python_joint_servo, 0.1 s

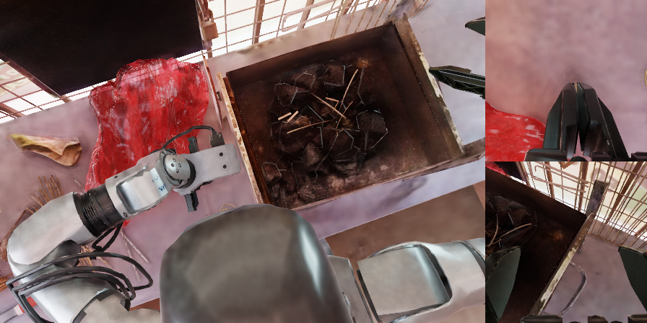R joints 8 -80 -58 5 36 49 81, 244 -338 240, 67 43 -60, 52 -86 -4, 82. L joints -77 51 -74 -25 -48 62 -26, 214 30 12, -2 -37 -93, -100 4 0, 2. Camera 103 3 691, 17 -5 -98, -30 -96 0
right.servo_j([0.146, -1.389, -1.011, 0.096, 0.631, 0.861, 1.420])
right.gripper.move(0.082)
left.servo_j([-1.336, 0.895, -1.284, -0.436, -0.838, 1.075, -0.445])
left.gripper.move(0.002)

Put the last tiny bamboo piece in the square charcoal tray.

left.servo_j([-1.335, 0.895, -1.286, -0.438, -0.847, 1.097, -0.435])
left.gripper.move(0.000)
